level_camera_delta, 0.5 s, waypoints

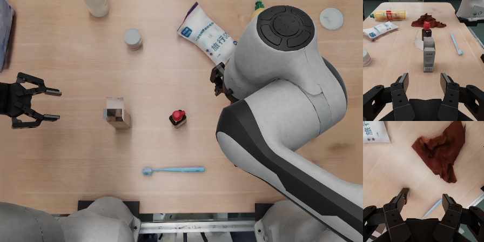R 104 670 168, -6 100 -4, 63 1 -77, 64. L -331 753 185, 83 56 0, 0 0 -100, 53. Camera 905, -1 98 19, 100 1 0

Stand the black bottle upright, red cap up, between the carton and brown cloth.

R493505498500499498499 L500500500500500500501
